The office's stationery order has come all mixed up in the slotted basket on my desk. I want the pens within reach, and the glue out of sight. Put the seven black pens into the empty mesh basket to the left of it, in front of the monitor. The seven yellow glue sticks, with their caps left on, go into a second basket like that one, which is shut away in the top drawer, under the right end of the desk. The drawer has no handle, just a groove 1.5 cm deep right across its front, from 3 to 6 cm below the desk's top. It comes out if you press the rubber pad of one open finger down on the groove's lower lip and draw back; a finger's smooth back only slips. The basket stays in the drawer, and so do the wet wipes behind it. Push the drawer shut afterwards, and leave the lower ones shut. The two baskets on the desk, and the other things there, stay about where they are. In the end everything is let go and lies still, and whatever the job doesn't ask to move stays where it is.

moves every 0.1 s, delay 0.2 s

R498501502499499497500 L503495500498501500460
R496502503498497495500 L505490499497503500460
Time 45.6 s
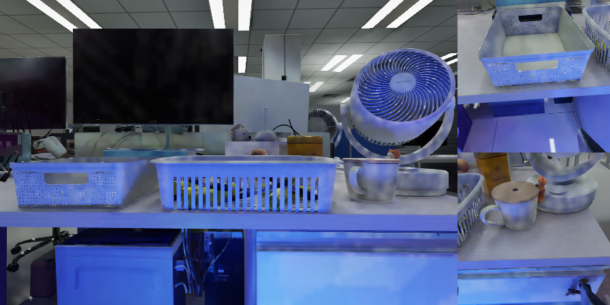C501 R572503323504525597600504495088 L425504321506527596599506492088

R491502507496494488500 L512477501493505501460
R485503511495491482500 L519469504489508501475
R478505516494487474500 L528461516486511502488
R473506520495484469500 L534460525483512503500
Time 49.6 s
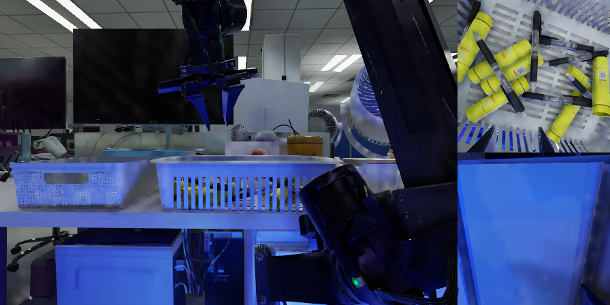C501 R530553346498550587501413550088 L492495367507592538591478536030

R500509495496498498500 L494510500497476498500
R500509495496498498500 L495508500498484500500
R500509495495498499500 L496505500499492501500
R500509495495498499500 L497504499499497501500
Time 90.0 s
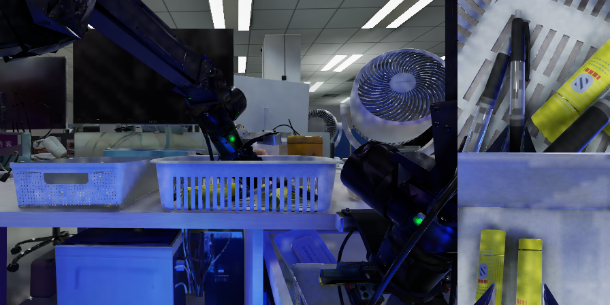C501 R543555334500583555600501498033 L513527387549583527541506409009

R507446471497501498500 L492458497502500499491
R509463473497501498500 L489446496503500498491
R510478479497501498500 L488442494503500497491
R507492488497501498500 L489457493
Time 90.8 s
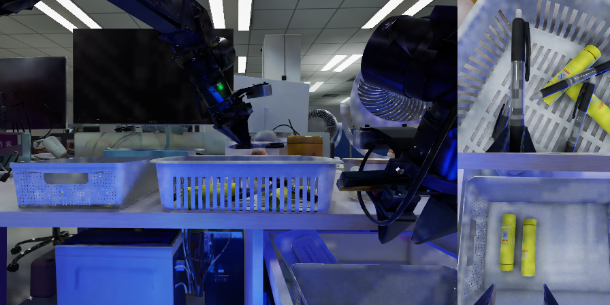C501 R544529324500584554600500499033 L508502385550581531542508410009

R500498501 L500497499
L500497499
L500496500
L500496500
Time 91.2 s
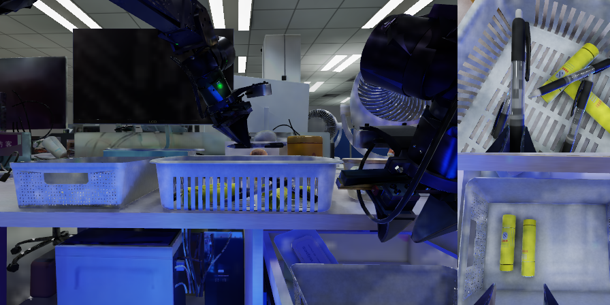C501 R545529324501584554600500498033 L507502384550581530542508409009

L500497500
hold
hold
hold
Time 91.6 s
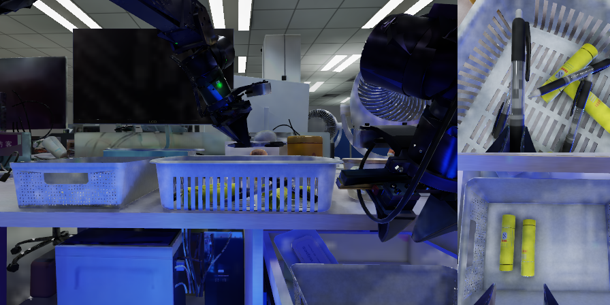C501 R545529324501584554600500498033 L507502384550581530541508409009

hold
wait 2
R498495504499501500513 L494500501499498500491
R495491507499501500513 L489500503499495500491
R489479514497502500507 L476499507497489501491
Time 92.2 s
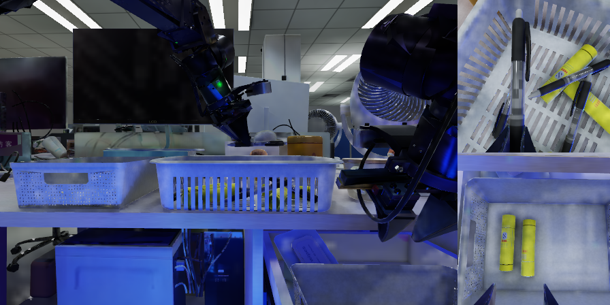C501 R544529324501584554600500498035 L507501384550581530541508409009

R486470518495502500500 L464499512497483501491
R482457523494504500500 L446500513495476502491
R481452522491504500500 L437499514495472501491
R480454524489506500500 L432499511495469501491
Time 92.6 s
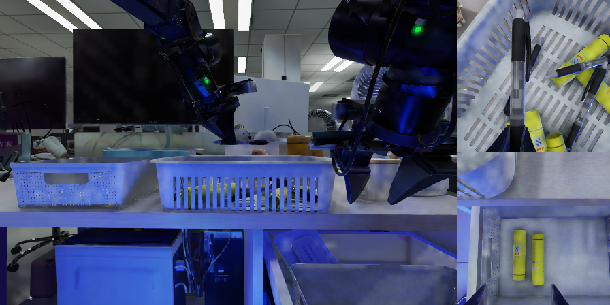C501 R538515333502586552600501494045 L494500386543583534557504418009

R479460524488506500500 L431500507495468501491
R478474527486508500500 L431501501495467501491
R476483529486509500500 L432502497496468500491
R477498528485510500500 L433502493497468500491
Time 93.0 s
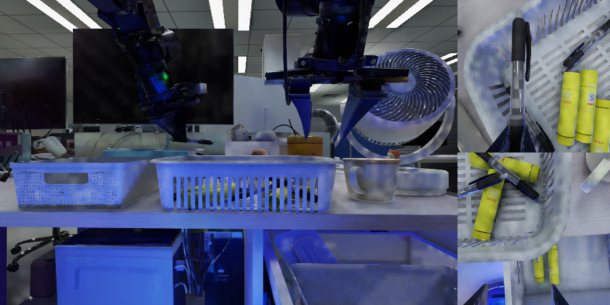C501 R529499345505590543599501488045 L470499388528586542582501442009

R478507527484511500500 L434503491497468500491
R483516520485511500500 L445503489498472501491
R488521513486511499500 L455504489499477501491
R493517505490508499500 L471504492499484500491
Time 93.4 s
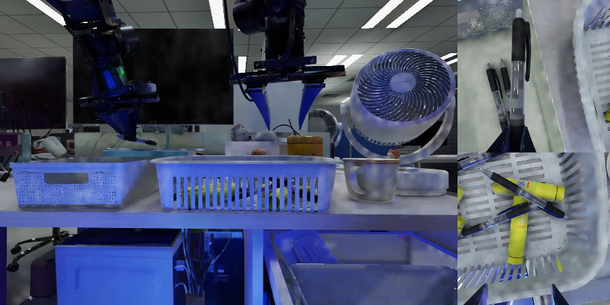C501 R519497358510596528597498475045 L445499384511588546598500478009

R496513501492505500500 L480504495500489500491
R499506499495503500500 L489504498500494501491
R500503498 L495503500500497501491
R501502497 L498503501
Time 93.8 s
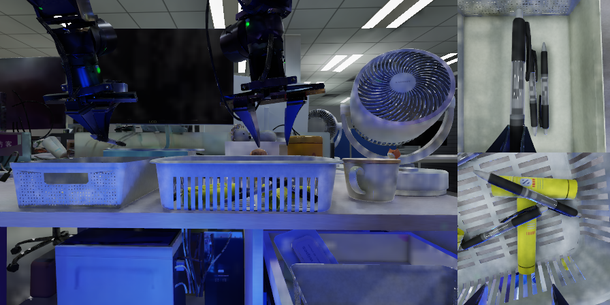C501 R516503362513598516594493467045 L435499381502589546600499496009

R500501498 L498503501
R500501498 L498503501
R500502497 L498503501
R500502498 L498503500
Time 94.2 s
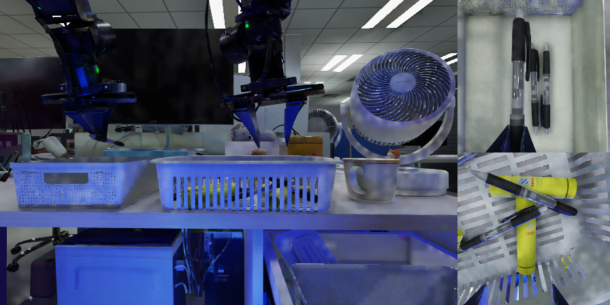C501 R516503362513598515594493466045 L434499381502589546600499497009

L499503500
hold
hold
hold
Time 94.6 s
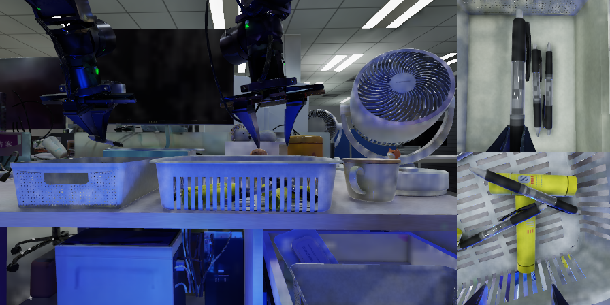C501 R516503362513598514594493466045 L434499381501589546600500498009

R501507501 L500509501
R501513503 L500516502
R501526508 L500532501
R502537511 L500545502
R503539511 L500544502
R503536511503499502500 L500535502
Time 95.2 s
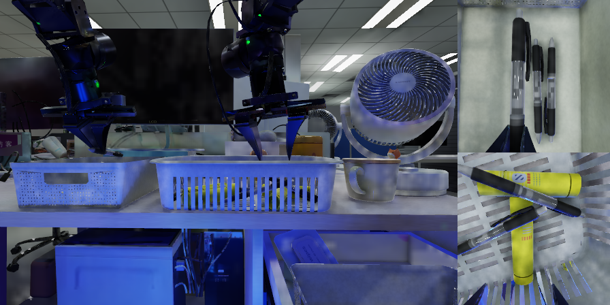C501 R518513362514598512593491465045 L434511380500589545600500498009

R501527509503499502500 L500520503
R499519507503499501500 L500512503
R498509506 L500505502
R499506504 L500502501
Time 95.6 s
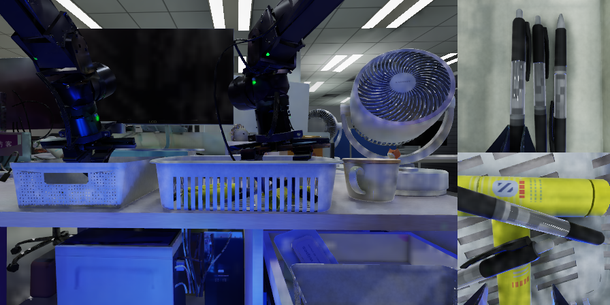C501 R520524364513598513593492465045 L434520380500589546600500499009

R500502503 L500502500500500500514
R500500503 L500502500499500500511
R500499503 L500500500499500500507
R500500502 L500498499
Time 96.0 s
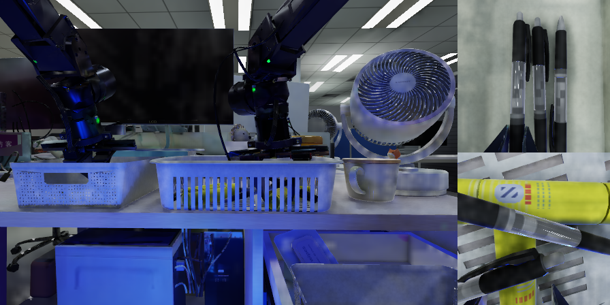C501 R519527365513598514593493465045 L434521381500589546600500499019

R500499502501499500460 L500485500
R500499502501499500460 L500473501
R500499502501500500469 L500456500
R500499501500500500477 L500445498
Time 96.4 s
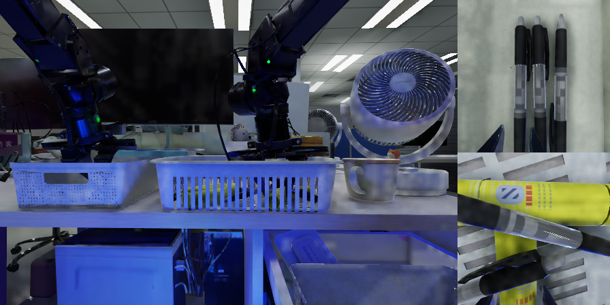C501 R519527365513598514594493466027 L434519381500589545600500498019

R500494501500500500477 L499455496
R500489501500500500477 L499470494
R500475501 L499488493
R500463501 L499495495
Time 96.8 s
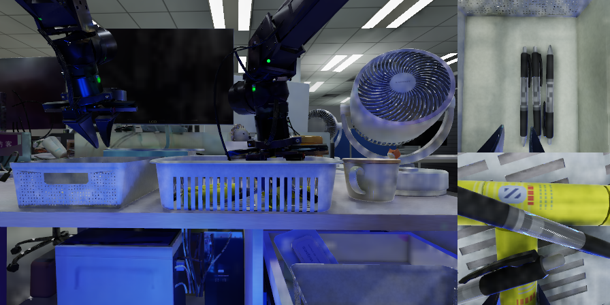C501 R519525365513598514594493466023 L434501382501588547600500498019

R501454499 L500496498
R503452495 L500496499
R504465492 L500496499
R504478491497500498490 L500496499
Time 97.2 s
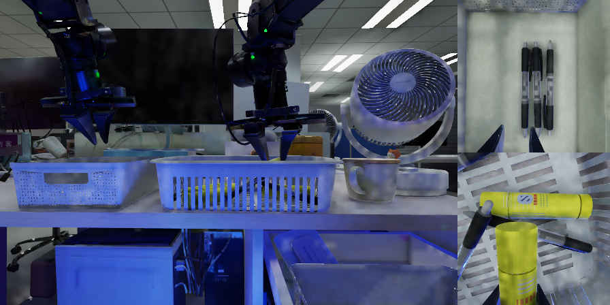C501 R518508367511598517594495465023 L434501381501589545600500498019

R503492494 L500496500
R501498496 L500497500
R501500498
hold
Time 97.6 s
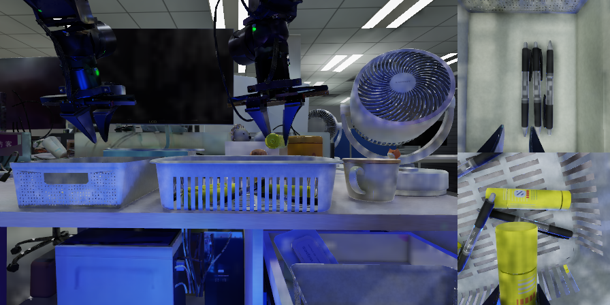C501 R519503366513598515594493465023 L434500381501589546600500498019

hold
hold
hold
hold
hold
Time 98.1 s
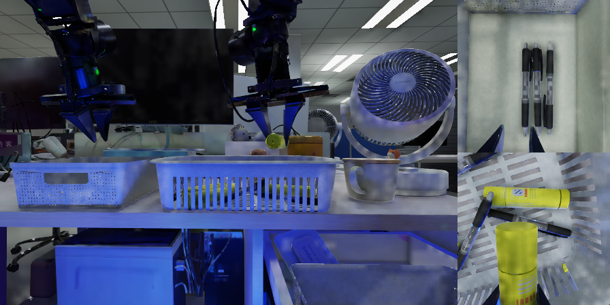C501 R520503365513598514594493465023 L434500380500589546600500498019

R504496498501498501490 L506500501500502500510
R508492496501497501490 L513500503500505500510
R518483491503495502490 L530500504499511501506
R527476486504492504490 L544503505498516501500
R536478476505490504490 L561506501496523501500
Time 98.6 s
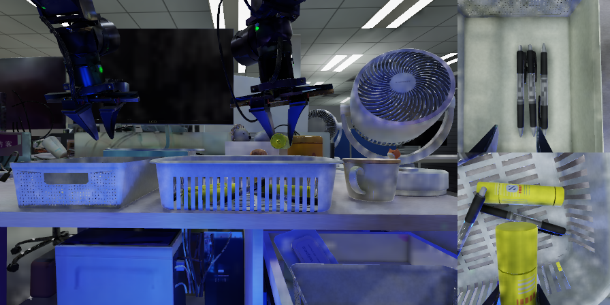C501 R523501363513598514595492469023 L438498382502588547600501493029

R539483468506488504490 L570505499496526501500
R538497459507487504490 L575506493496528501500
R536507456508487504490 L575507488496529502500
R529524461507488503490 L573508482496529502500
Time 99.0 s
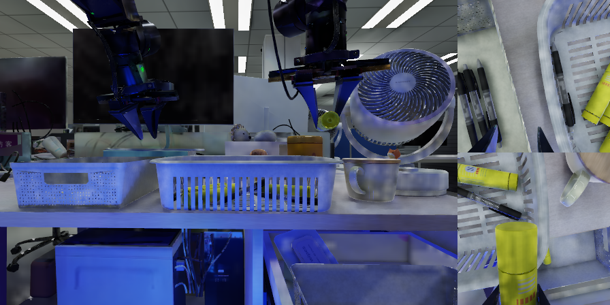C501 R538495351509598519598495479023 L461498383513590542594501467029

R523536468507490502490 L572509477496528502500
R514550478506492502490 L562509476497525501500
R509556485505494502490 L552509476497521501500
R504552492505496503490 L534507483498515501500
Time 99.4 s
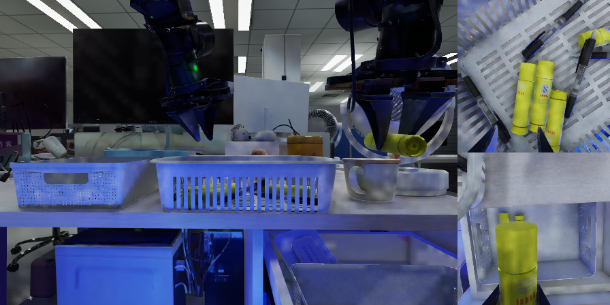C501 R550506334505597525600497492023 L489500377525591532577502436029

R502544494505497503490 L520506488498510501500
R500528499505498503490 L508505494498505500500
R499517500504498503490 L502504498
R498507502503499502490 L501504500
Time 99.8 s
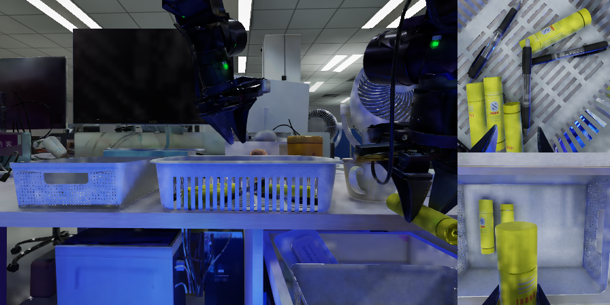C501 R554527327503596528600498496023 L502501371530592526564501423029

R497503502 L501505500
R497501503 L501504500
R498501502 L501505500
R498500501 L500504500
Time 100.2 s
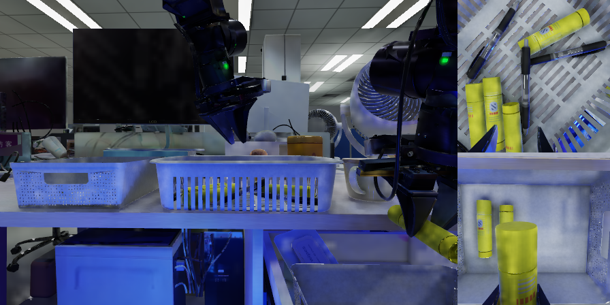C501 R554529327502595530600499497023 L502501371530592526564500423029

hold
hold
hold
hold
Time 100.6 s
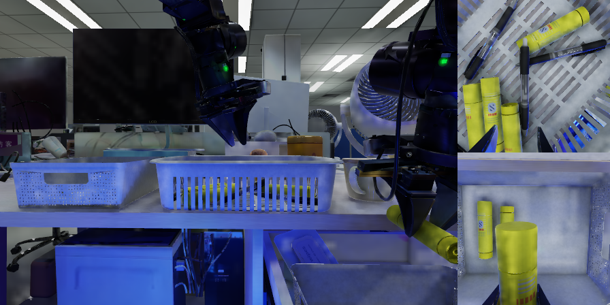C501 R554529327502595531600499497023 L502502371530592525563500423029

hold
hold
R499508503 L501507501499500500500
R499517505 L502513502498501500500
R498536507 L504527504495502500500
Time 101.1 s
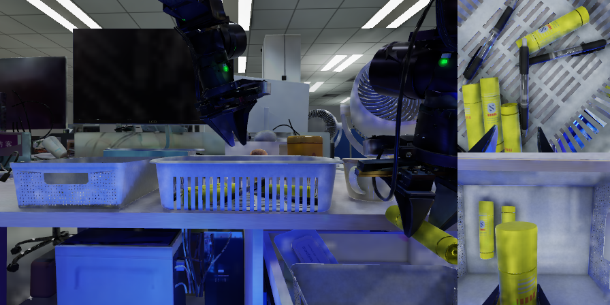C501 R553530328501595531600500497023 L502502371531592524563500423029

R498550509 L505537506494502499500
R499556507 L507537506496502499500
R500555505 L510532507
R501545503 L511521506
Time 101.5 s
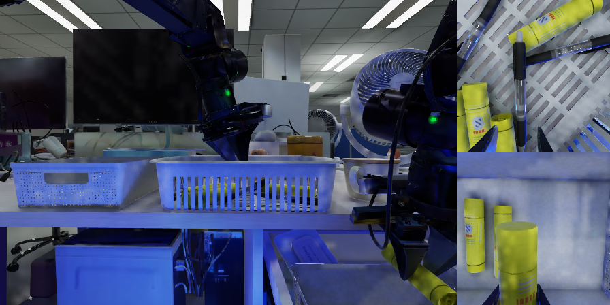C501 R553548328502596528600499498023 L503516372531594517562494422029

R501537502 L509515504
R500523504 L506508502
R500514503 L504504501
R501506503 L502501500
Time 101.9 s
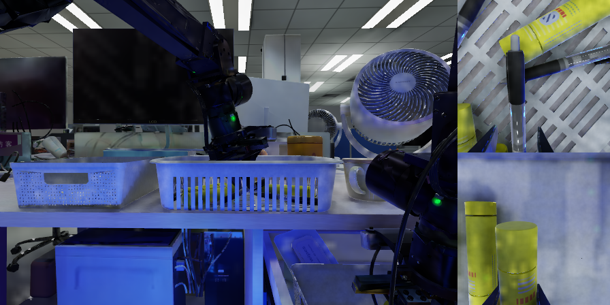C501 R553563328501596529600500497023 L506523374531594517561494421029

R501503501 L502500500
R501501500500500500514 L502499500
R502501499499500500511 L502499500
R501500499499500500508 L502498500499500499470
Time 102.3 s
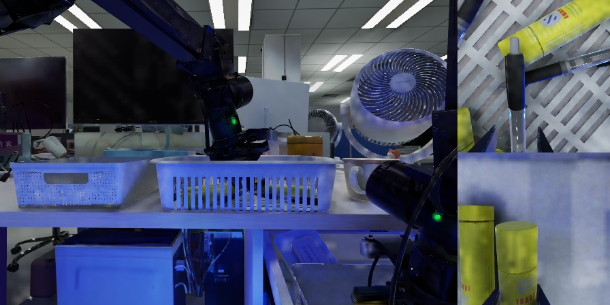C501 R553565329501595531600500497024 L506524374531593517561494421029

R501499499 L502499500499500499470
R500487499 L500500499499500500485
R500475501 L499500499500499501491
R499457504 L498495499500499500491
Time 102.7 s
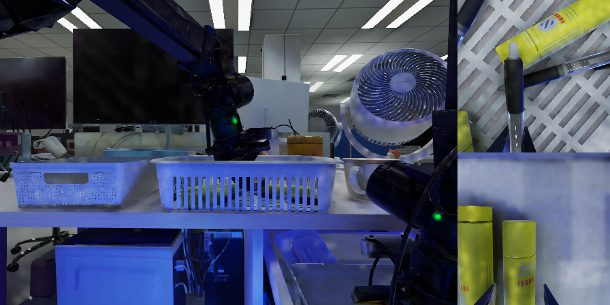C501 R553564329501595531600500497033 L507523374532593517561493421010

R499446502 L498490499500500500491
R501439496 L496475498501500499491
R503439488497500499500 L495460499503500498491
R504456485496500499500 L494448499505500496491
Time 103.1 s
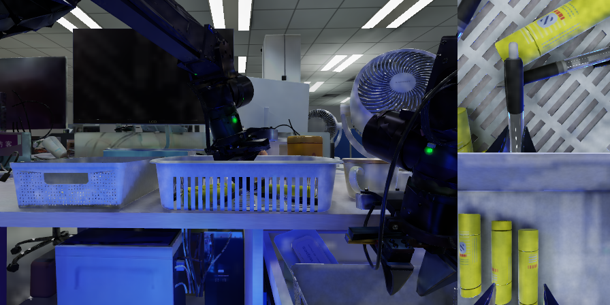C501 R552546332500594533600501497033 L506522373531594516561493421010

R504471486496500499500 L493443498506500495491
R503488489496500499500 L494456497505500496491
R501495495 L495471497503500498491
L497486498
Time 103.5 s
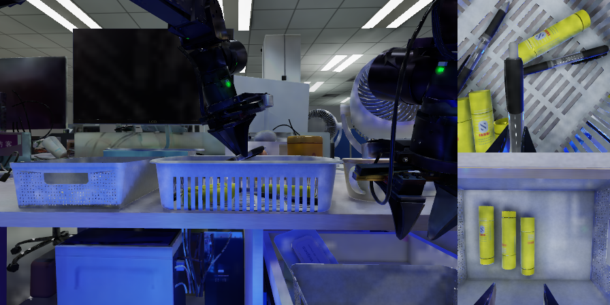C501 R553530329501595531600500497033 L505505373535591521561494421010

L498494499
L499495500
L499494501
L500494501
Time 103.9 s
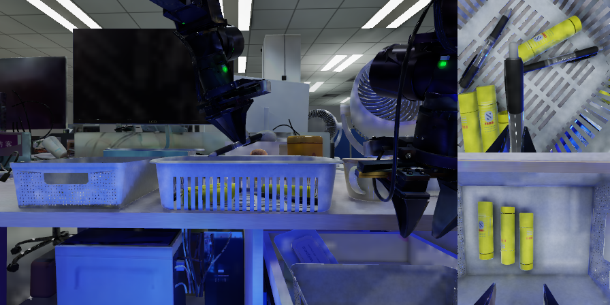C501 R554530328501595530600500497033 L504501372536591522561495421010

L500494501
L500495501
L499496501
L499498501
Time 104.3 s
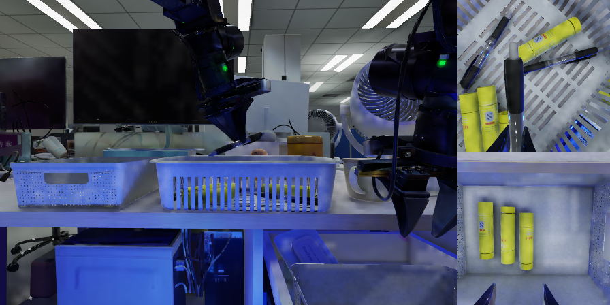C501 R554529328501595530600500497033 L504501372536591522561495421009

L500499500
hold
hold
hold
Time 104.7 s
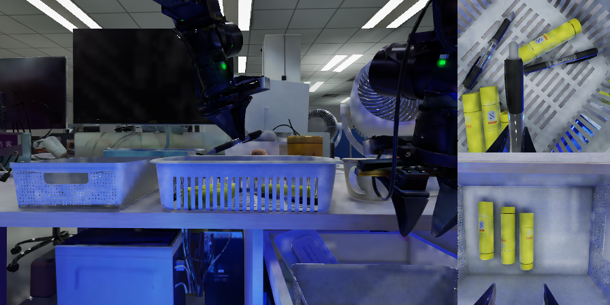C501 R554529328501595530600500497033 L504500372536590523561495421009

R499496503500499500505 L495500502500499500491
R498491507500498500505 L490499505500497500491
R494478514500494499500 L476498513500491501491
R492469518498492498500 L464498520499486501491
R490458522497488497500 L448497526499481502491
R489451522496484496500 L438497527498477503491
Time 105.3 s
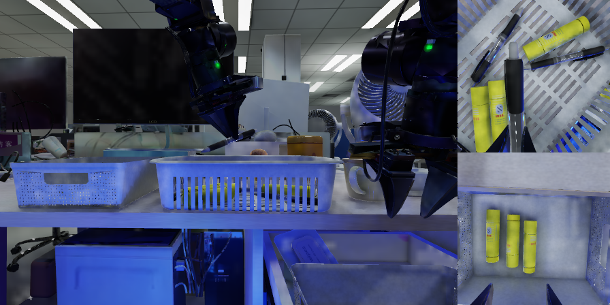C501 R552523333500595531600500501037 L499499374535591524566495425009

R486453527495478495500 L432499524497476503491
R483459531495473495500 L431501520497475503491
R479475539494466494500 L430504516496475504491
R475485545494461494500 L431506513496475504491
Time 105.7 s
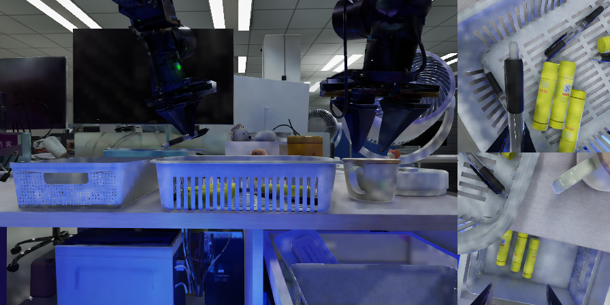C501 R546503345497596529597496523037 L475497384525592531584496446009

R474501547495457494500 L430510508495475504491
R474509546496455495500 L430511505494475504491
R478514536497460496500 L439510502495478503491
R483515526497465497500 L449509499496482503491
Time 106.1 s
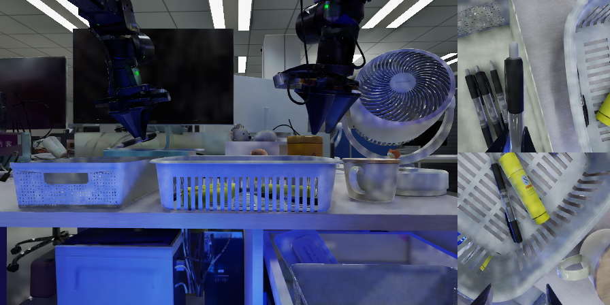C501 R535498367490597521569492572037 L445499389509595531598498479009

R489511514498475498500 L467508498497488502491
R493508507498483499500 L479504498498492502491
R497504502499491500500 L490502498499495501491
R498502499499496501500 L495502498
